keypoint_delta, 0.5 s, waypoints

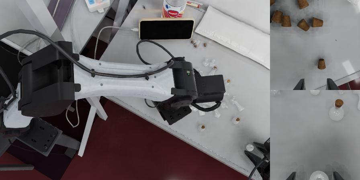R 321 768 40, -52 62 58, 76 3 65, 32. L 85 750 154, -1 100 1, 52 1 -86, 20. Camera 795, 0 96 26, 100 0 0

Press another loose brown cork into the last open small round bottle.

R512521491482460518489458524 L502519496497500499496499498
